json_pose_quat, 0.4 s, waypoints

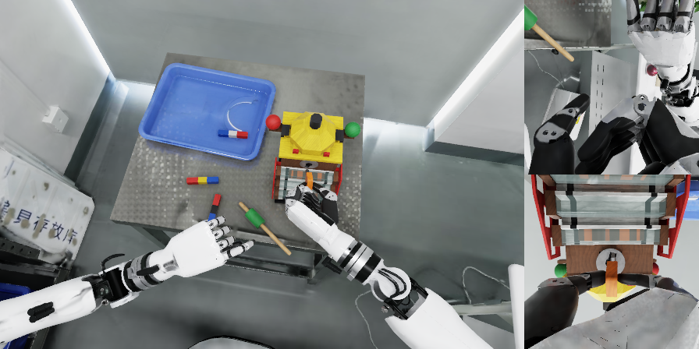R 502 -84 146, 96 16 -22, -17 99 0, 10, tips -5 121 208, -5 149 201, -15 117 145, -33 120 143, -51 125 142. L 349 16 162, 11 -84 -53, 5 -53 84, 41, tips 86 94 177, 88 165 183, 74 120 126, 90 120 117, 107 125 111. Camera 220 -48 799, 40 9 -91, 21 -98 0
{"right": {"position": [0.502, -0.084, 0.146], "rotation": [0.620, -0.066, 0.780, 0.053], "gripper": 0.010, "thumb": [-0.005, 0.121, 0.208], "index": [-0.005, 0.149, 0.201], "middle": [-0.015, 0.117, 0.145], "ring": [-0.033, 0.120, 0.143], "little": [-0.051, 0.125, 0.142]}, "left": {"position": [0.349, 0.016, 0.162], "rotation": [0.481, 0.875, 0.048, 0.039], "gripper": 0.041, "thumb": [0.086, 0.094, 0.177], "index": [0.088, 0.165, 0.183], "middle": [0.074, 0.120, 0.126], "ring": [0.090, 0.120, 0.117], "little": [0.107, 0.125, 0.111]}}

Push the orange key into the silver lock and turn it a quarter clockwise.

{"right": {"position": [0.508, -0.083, 0.148], "rotation": [0.621, -0.066, 0.779, 0.055], "gripper": 0.000, "thumb": [-0.005, 0.120, 0.208]}, "left": {"position": [0.349, 0.015, 0.162], "gripper": 0.047, "thumb": [0.086, 0.095, 0.177], "index": [0.088, 0.164, 0.183]}}
